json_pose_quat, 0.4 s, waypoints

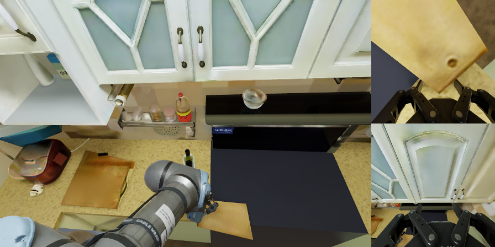R 370 -528 1194, 84 1 -55, 1 -100 0, 87. L 410 69 5, 7 6 -100, -66 75 0, 88. Camera -2 -1 1292, 64 14 -76, 9 -99 -11
{"right": {"position": [0.370, -0.528, 1.194], "rotation": [0.002, -0.880, -0.005, -0.475], "gripper": 0.087}, "left": {"position": [0.410, 0.069, 0.005], "rotation": [0.042, -0.351, 0.935, 0.016], "gripper": 0.088}}

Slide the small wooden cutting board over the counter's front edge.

{"right": {"gripper": 0.088}, "left": {"position": [0.410, 0.062, 0.009], "rotation": [0.041, -0.353, 0.934, 0.016]}}
